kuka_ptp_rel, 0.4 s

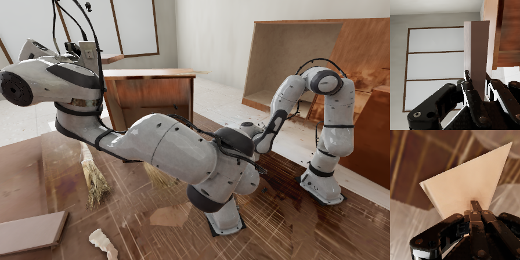R joints 48 16 13 -147 0 163 6, 205 92 15, -6 4 -100, -79 61 7, 0. L joints -14 -62 61 -103 -25 122 -24, 216 799 722, 99 -12 0, 0 0 -100, 21. Camera -522 578 823, 83 -21 -51, -25 -97 0

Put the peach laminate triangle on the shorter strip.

R: PTP_REL {A1 -1.96, A2 -0.87, A3 -0.02, A4 -1.52, A5 0.66, A6 0.57, A7 -2.52}
L: GRIP(0.0)
